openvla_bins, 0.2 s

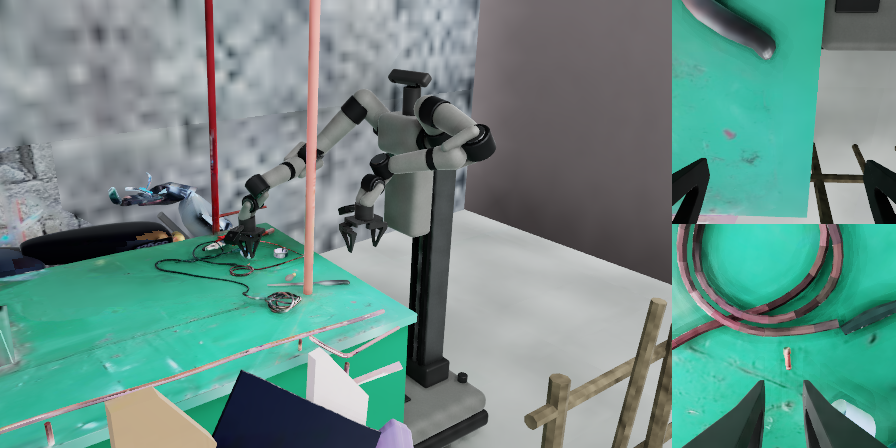R -292 102 1991, 2 94 34, -90 -13 42, 21. L 81 66 1788, -2 94 33, 83 -17 53, 89. Camera 817, 0 -94 -34

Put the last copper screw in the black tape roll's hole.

128 133 130 128 127 129 63 128 128 128 128 128 128 253
